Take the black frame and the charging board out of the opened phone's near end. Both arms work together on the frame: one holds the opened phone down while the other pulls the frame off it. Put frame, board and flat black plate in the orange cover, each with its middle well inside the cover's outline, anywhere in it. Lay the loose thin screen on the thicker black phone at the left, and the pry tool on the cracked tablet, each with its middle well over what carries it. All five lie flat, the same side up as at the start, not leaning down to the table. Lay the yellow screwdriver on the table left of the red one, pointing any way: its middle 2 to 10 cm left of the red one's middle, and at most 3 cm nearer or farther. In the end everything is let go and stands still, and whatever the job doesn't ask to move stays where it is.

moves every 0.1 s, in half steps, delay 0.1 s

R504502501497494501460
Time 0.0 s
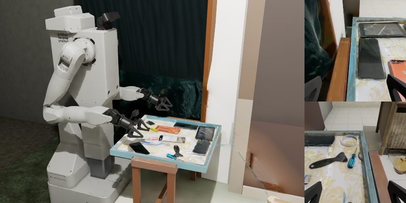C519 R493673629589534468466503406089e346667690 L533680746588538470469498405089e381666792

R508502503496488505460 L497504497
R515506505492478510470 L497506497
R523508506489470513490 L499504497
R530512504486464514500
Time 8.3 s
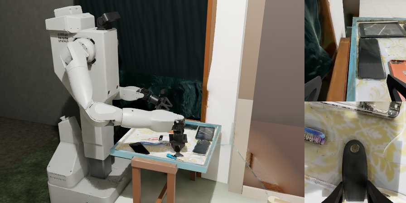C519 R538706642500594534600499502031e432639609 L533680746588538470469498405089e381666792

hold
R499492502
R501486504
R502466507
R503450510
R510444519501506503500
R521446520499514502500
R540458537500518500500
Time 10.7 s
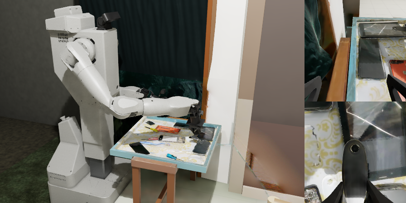C519 R572696681515594530591499457031e458639640 L533680746588538470469498405089e381666792

R554494553501520503500
R534490548504510501500
R530492553504510499500
R529498544502516501500
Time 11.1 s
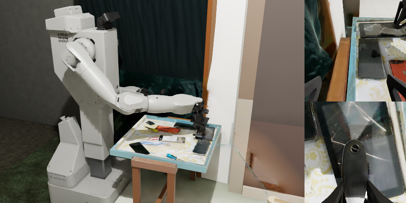C519 R580696689518594528586499448031e464637650 L533680746588538470469498405089e381666792

R530504534501520503500
R518512527503518503500
R512514527504518501500
R504516518504516501500
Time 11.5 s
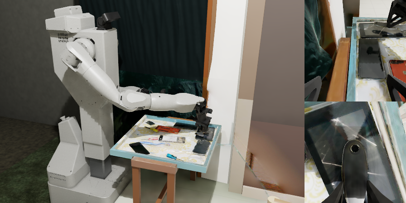C519 R586697693523594524578497437031e467636658 L533680746588538470469498405089e381666792

R498514512504508501500
R491522507505504504500
R492520504505504504500
R497514503
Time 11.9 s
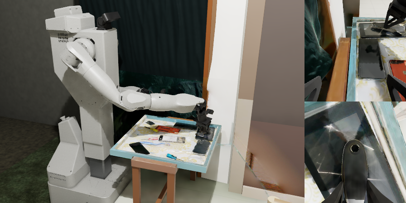C519 R587700693525594523574497432031e467637662 L533680746588538470469498405089e381666792

R497506508
R497504509
R497506508
R498504506
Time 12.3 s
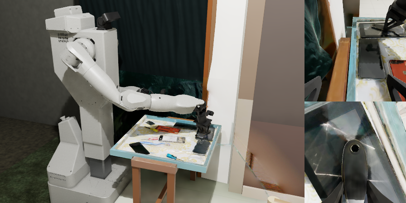C519 R587702693525594523573497432031e467637663 L533680746588538470469498405089e381666792

R498502506
R498498506
R498498506
R498498506
R498498506
R499498504
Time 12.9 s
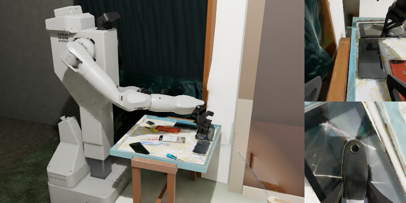C519 R587703694525594523573498432031e468637663 L533680746588538470469498405089e381666792

hold
R499498502500500500514
R500498500500500500512
R500498500500500500508
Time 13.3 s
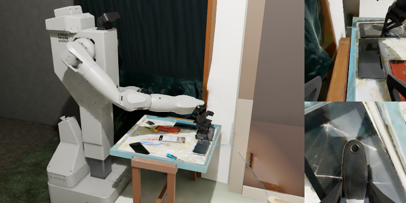C519 R587703694524594524573499432038e468637663 L533680746588538470469498405089e381666792

hold
hold
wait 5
R500494500 L500500500500500500460
R500488500 L500500500500500500460
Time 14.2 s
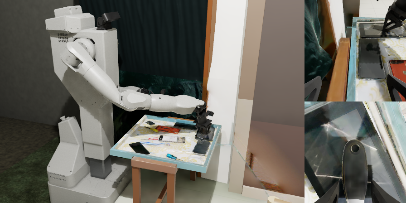C519 R587703694524594524573499432042e467637663 L533680746588538470469498405082e381666792

R498476499 L500500500500500500460
R496464501498496499500 L500500500500500500460
R486472493496482499540 L500500500500500500468e504498518
R477486486492472497540 L500500500500500500483e505498521
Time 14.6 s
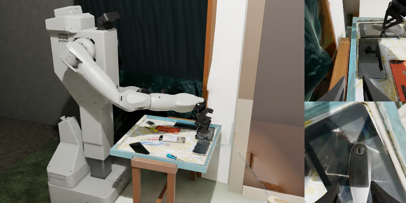C519 R585698696523594526575500434049e467637661 L533680747588538471469498405016e381666793

R466496477491466497533
R460494475491464495514
R455494476491462495505
R454498475491462495500
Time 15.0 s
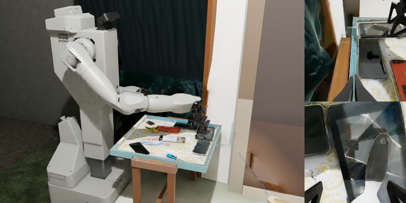C519 R577698695517595527589497454087e463638651 L533680747588538470468499405003e381666795

R450500478491462497500
R450498478491462497500
R450498480491462497500
R452496479491462495500
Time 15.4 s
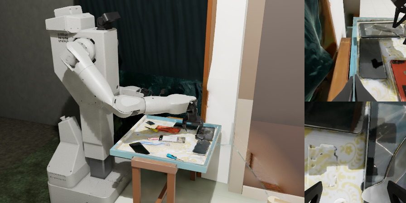C519 R566699693512596526598493480088e459639641 L533680747588538471469498405003e381666795

R452496479491462495500 Le504500512
R452498479491462497500 Le504498514
R452498481491462497500
R452496481491462495500
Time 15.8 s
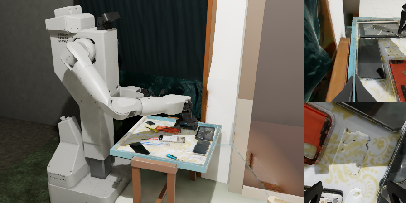C519 R556699690507597523599491508088e454639632 L533680746587538470469498405003e382666796

R451496483491462495500
R450498480491462497500
R452498481492460497500
R451496483492460497500
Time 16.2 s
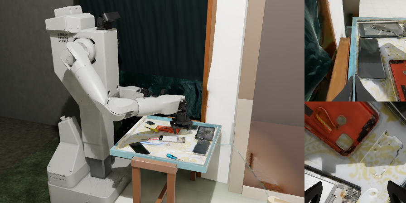C519 R546699688503598520593490535088e450637624 L533680746587538470469498405003e382666796

R453496482491462495500
R451496483491462495500
R449496482492462497500
R452496481491462497500
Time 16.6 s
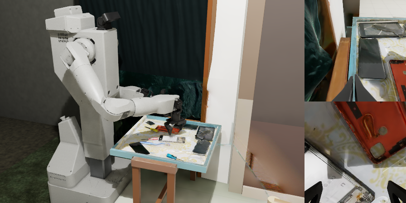C519 R536698686500599516580490560088e446635617 L533680746588538470469498405003e382666796

R453496482491462497500
R450498485492462497500
R450498485493462495500
R451498483491462495500
